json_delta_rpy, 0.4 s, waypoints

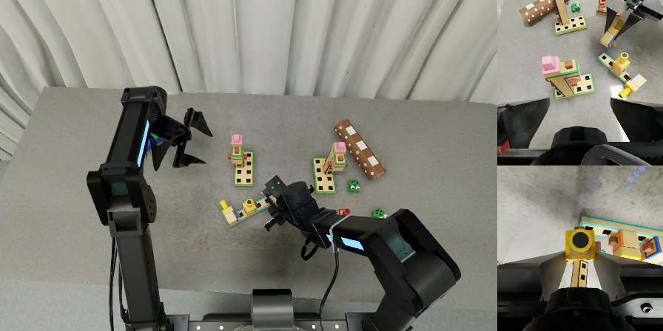R 343 -45 85, 53 32 -79, -61 79 -9, 31. L 463 160 201, -3 -64 -77, -97 19 -12, 83. Camera 55 30 936, 43 1 -90, -1 -100 -2

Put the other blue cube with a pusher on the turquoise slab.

{"right": {"position": {"x": 6.0, "y": 17.5, "z": 2.3}, "rotation": {"roll": 10.7, "pitch": -9.3, "yaw": -5.8}, "grip": 0.00}, "left": {"position": {"x": 23.1, "y": -32.7, "z": -9.3}, "rotation": {"roll": -6.1, "pitch": 7.1, "yaw": 6.8}, "grip": 1.00}}
